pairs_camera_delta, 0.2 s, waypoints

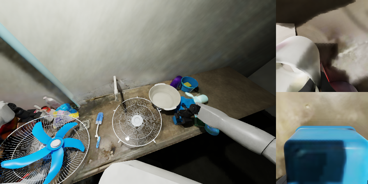R 386 250 796, -21 62 75, -14 -78 61, 70. L -815 230 712, 11 61 78, 4 78 -62, 6. Base. Head 15 52. Camera 811, 0 -61 -79

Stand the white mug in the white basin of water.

R: position x=+0 y=+1 z=+0 rotation rx=-0.4 ry=+0.0 rz=-0.1 grip=-41 | L: position x=+3 y=-60 z=-65 rotation rx=-0.2 ry=+0.2 rz=+0.4 grip=-6 | base forward=-1 left=+0 turn_left=+0.0
